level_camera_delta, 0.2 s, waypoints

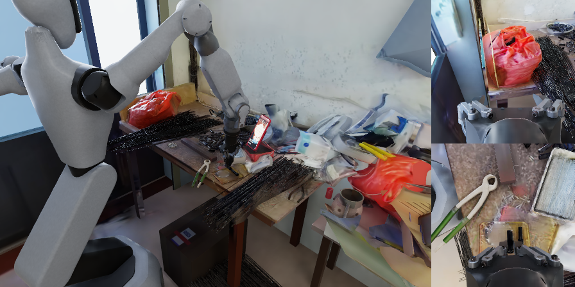R 57 655 1017, -5 99 9, 86 0 51, 11. L -722 461 1421, 67 58 45, 56 -1 -83, 90. Camera 681, 0 47 88, 100 0 0

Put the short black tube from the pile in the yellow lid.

R498519499500500500495
